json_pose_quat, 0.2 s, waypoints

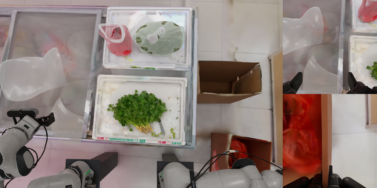R -126 -949 -212, 0 -3 -100, -14 -99 3, 9. L 350 361 394, 48 1 -87, 1 -100 0, 89. Camera 288 -206 1403, 16 8 -98, 1 -100 -8
{"right": {"position": [-0.126, -0.949, -0.212], "rotation": [0.016, 0.997, -0.072, 0.000], "gripper": 0.009}, "left": {"position": [0.350, 0.361, 0.394], "rotation": [0.003, -0.968, -0.005, -0.250], "gripper": 0.089}}

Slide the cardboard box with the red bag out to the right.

{"right": {"position": [-0.140, -0.979, -0.212], "rotation": [0.009, 0.997, -0.073, -0.003], "gripper": 0.000}}
